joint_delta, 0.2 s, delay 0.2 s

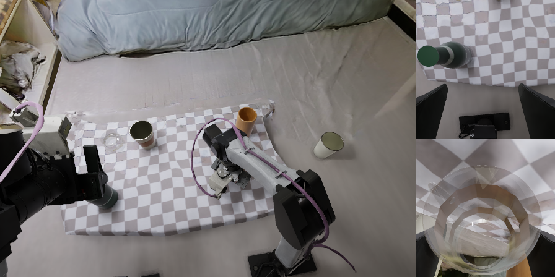R joints 24 106 80 -69 18 -109, 335 -194 35, 3 -32 -95, 73 65 -19, 87. L joints -6 76 115 -87 -1 -1, 247 226 315, 67 -6 -74, -9 -100 0, 87. Camera 57 -17 755, 48 -8 -87, -16 -99 0

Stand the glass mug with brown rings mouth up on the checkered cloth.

R500497500500500500496 L500500500500500500501
